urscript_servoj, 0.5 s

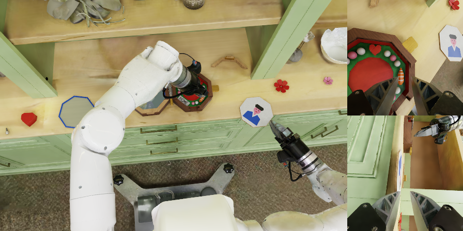R joints -67 -20 -10 -61 -27 -15 -81, 386 -394 214, 86 51 -1, 0 3 100, 19. L joints -2 -89 31 -44 -112 52 -27, 519 -118 258, -3 -49 -87, -67 -63 38, 21. Camera 89 35 1233, 34 -4 -94, -11 -99 0
servoj([-1.1658, -0.3501, -0.1664, -1.0607, -0.4703, -0.2621, -1.4081]) # right
rq_move(200) # right
servoj([-0.0294, -1.5510, 0.5414, -0.7691, -1.9465, 0.9086, -0.4638]) # left
rq_move(194) # left

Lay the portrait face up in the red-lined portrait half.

servoj([-1.2381, -0.1853, -0.1098, -1.8996, 0.0693, 0.5114, -1.3555]) # right
rq_move(199) # right
rq_move(195) # left
